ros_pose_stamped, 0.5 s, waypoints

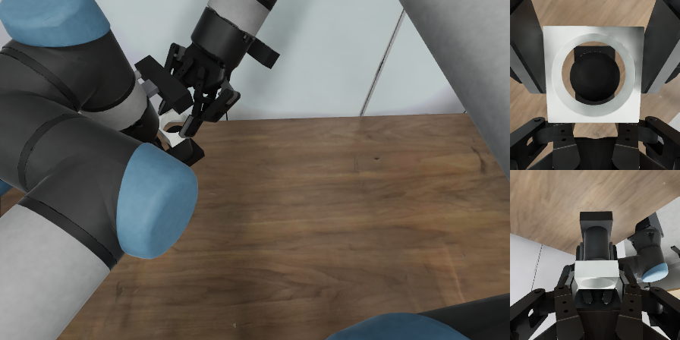R 469 110 373, -46 56 -69, -77 -64 0, 45. L 431 153 297, 6 -7 -100, -76 -65 0, 42. Camera 144 8 756, 51 -2 -86, -4 -100 0
right_pose: {position: {x: 0.4685, y: 0.1095, z: 0.3733}, orientation: {x: -0.833, y: 0.389, z: 0.356, w: 0.167}}
right_gripper: {position: 0.0452}
left_pose: {position: {x: 0.4306, y: 0.1532, z: 0.2974}, orientation: {x: 0.906, y: -0.421, z: 0.040, w: 0.019}}
left_gripper: {position: 0.0418}

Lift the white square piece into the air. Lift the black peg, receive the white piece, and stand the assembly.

right_pose: {position: {x: 0.4665, y: 0.1096, z: 0.3713}, orientation: {x: -0.833, y: 0.389, z: 0.356, w: 0.168}}
right_gripper: {position: 0.0056}
left_pose: {position: {x: 0.4300, y: 0.1531, z: 0.2981}, orientation: {x: 0.905, y: -0.423, z: 0.039, w: 0.019}}
left_gripper: {position: 0.0019}
